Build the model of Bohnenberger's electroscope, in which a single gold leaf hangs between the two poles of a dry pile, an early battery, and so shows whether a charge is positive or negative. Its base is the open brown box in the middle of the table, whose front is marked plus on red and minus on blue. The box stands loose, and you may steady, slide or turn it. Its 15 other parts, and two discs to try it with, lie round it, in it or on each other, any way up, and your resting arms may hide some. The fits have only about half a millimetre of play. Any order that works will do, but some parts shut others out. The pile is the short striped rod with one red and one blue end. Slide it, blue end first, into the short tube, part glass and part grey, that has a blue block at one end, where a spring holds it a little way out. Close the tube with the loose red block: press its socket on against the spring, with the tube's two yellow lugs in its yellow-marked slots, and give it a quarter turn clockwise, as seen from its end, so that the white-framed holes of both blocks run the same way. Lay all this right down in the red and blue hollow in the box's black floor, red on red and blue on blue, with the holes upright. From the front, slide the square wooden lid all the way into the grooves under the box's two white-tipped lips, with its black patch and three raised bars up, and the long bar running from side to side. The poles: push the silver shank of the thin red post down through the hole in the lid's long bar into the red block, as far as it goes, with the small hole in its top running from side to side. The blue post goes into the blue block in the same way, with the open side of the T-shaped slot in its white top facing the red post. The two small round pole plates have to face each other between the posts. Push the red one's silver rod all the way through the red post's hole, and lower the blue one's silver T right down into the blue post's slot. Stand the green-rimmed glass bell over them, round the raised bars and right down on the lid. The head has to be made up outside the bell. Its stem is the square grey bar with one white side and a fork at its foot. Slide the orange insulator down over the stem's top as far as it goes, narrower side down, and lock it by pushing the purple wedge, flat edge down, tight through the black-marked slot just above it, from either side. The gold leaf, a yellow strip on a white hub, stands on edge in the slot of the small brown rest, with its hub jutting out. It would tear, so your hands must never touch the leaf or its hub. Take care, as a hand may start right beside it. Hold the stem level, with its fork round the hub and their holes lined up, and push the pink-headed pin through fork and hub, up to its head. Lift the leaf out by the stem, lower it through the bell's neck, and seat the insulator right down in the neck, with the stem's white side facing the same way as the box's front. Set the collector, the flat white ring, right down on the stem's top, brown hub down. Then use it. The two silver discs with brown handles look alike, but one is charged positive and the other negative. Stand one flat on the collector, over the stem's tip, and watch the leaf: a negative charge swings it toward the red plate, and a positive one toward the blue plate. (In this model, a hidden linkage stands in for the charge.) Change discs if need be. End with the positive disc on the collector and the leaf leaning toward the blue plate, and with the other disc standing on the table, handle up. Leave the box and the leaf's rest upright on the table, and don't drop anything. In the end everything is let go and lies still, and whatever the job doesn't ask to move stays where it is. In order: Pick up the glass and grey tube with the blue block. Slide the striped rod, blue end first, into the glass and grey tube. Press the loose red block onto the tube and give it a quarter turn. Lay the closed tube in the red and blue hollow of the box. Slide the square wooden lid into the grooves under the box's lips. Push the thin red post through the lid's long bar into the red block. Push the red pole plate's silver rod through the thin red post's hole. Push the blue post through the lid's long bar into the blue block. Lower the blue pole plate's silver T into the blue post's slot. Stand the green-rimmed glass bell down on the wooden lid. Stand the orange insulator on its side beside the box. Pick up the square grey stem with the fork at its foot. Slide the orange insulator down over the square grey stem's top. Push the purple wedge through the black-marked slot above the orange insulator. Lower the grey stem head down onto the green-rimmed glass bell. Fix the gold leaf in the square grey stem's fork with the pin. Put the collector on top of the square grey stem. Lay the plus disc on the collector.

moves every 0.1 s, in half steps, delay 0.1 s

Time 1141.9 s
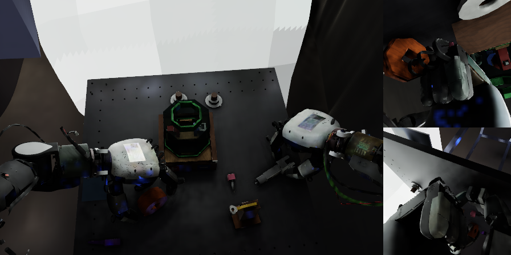C560 R548666324437569464550501414025 L476664302545567441579502562071

L504464498531500518500
L502468498531498518500
L500478496531498520500
L502482494530498522500
L504484494530498522500
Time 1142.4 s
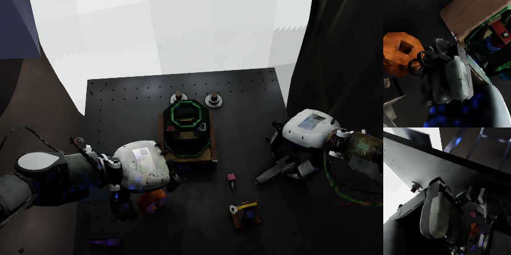C560 R548666324437569464550501414025 L477661302527589464579501561071

L505484492529498520500
L505486490529498520500
L505488492529498520500
L505492488513496509500
L505496486
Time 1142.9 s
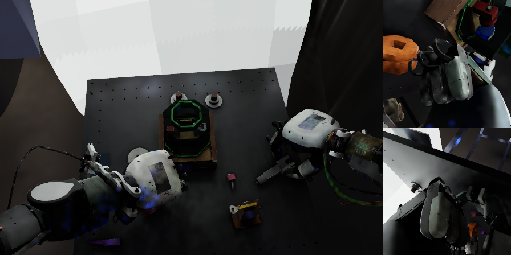C560 R548666324437569464550501414024 L478659302511599488579499561071

L500498496
L496498502
L496498502
L498496502
L498496502
